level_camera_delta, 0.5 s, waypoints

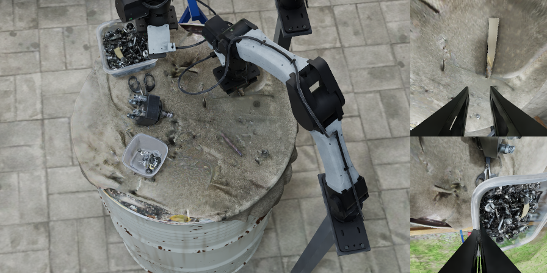R -133 1403 857, -16 99 -3, -97 -16 -20, 2. L 79 1478 752, 2 100 -2, 89 -1 46, 38. Camera 1533, 0 92 38, 100 0 0

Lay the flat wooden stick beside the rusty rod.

R501500500500499500498 L503495545502504501501
